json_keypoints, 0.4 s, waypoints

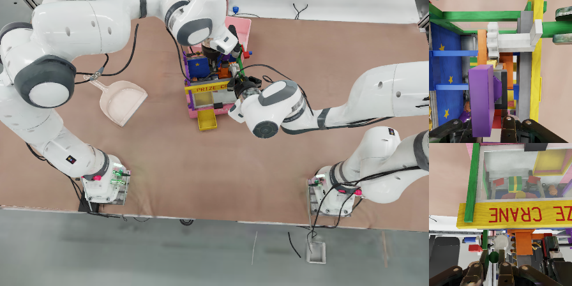R 338 -65 319, 85 17 -50, -20 98 -1, 14. L 384 47 289, 1 0 -100, -97 -23 -1, 16. Camera -207 10 1090, 32 1 -95, 5 -100 1
{"right": {"points": [236.0, -85.7, 379.4, 341.3, -82.1, 319.5, 334.6, -48.9, 319.2]}, "left": {"points": [382.8, 46.7, 409.1, 366.3, 42.3, 289.0, 401.4, 50.7, 289.3]}}

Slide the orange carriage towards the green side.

{"right": {"points": [258.1, -75.9, 377.6, 362.3, -63.8, 318.4, 358.0, -44.1, 318.3]}, "left": {"points": [406.6, 50.9, 408.0, 399.5, 48.8, 287.8, 418.9, 53.7, 288.3]}}
